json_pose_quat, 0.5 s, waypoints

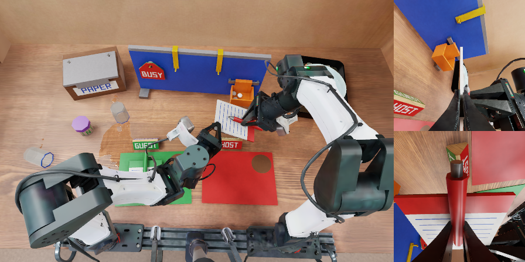R 312 -145 155, 2 57 -82, -99 15 8, 12. L 285 -55 167, 88 -44 -18, 2 -34 94, 5. Camera -47 1 799, 45 0 -89, 1 -100 1
{"right": {"position": [0.312, -0.145, 0.155], "rotation": [0.201, -0.612, 0.732, 0.220], "gripper": 0.012}, "left": {"position": [0.285, -0.055, 0.167], "rotation": [0.487, 0.707, 0.302, 0.415], "gripper": 0.005}}

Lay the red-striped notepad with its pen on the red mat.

{"right": {"position": [0.313, -0.145, 0.156], "gripper": 0.000}, "left": {"rotation": [0.486, 0.705, 0.304, 0.417], "gripper": 0.076}}
